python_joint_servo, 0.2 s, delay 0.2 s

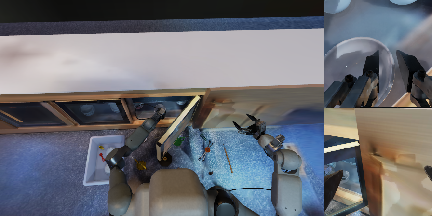R joints -118 34 109 115 69 -34 -39, 420 -441 692, 89 38 -26, 40 -92 3, 101. L joints 17 -71 32 -60 -36 21 1, 723 -22 254, 70 -44 -56, -62 -76 -18, 22. Camera 37 43 1508, 50 -3 -87, -5 -100 1
right.servo_j([-2.068, 0.601, 1.909, 2.010, 1.203, -0.585, -0.683])
right.gripper.move(0.101)
left.servo_j([0.305, -1.242, 0.550, -1.048, -0.634, 0.371, 0.023])
left.gripper.move(0.022)

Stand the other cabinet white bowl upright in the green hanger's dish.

left.servo_j([0.305, -1.269, 0.560, -0.985, -0.624, 0.333, 0.038])
left.gripper.move(0.023)
